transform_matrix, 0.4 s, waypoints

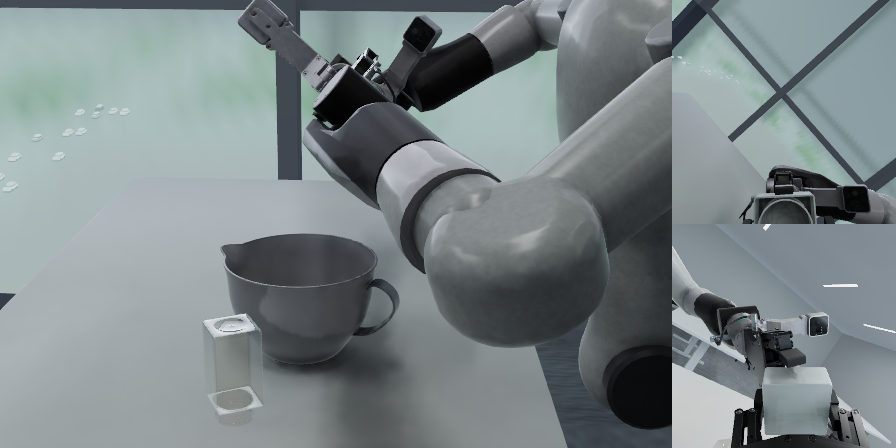R 359 -168 359, 19 93 32, 75 -35 56, 57. L 359 -146 365, 13 -99 -5, -64 -12 76, 68. Camera 288 1036 568, 7 -95 -32, -100 -7 0
right matrix: -0.635 0.748 0.195 0.359 -0.131 -0.353 0.926 -0.168 0.761 0.563 0.322 0.359; gripper: 0.057
left matrix: 0.759 -0.638 0.131 0.359 0.070 -0.120 -0.990 -0.146 0.648 0.760 -0.047 0.365; gripper: 0.068

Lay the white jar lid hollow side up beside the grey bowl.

right matrix: -0.635 0.748 0.195 0.359 -0.131 -0.353 0.927 -0.169 0.762 0.562 0.322 0.359; gripper: 0.017
left matrix: 0.752 -0.644 0.139 0.361 0.074 -0.127 -0.989 -0.154 0.655 0.754 -0.048 0.363; gripper: 0.029
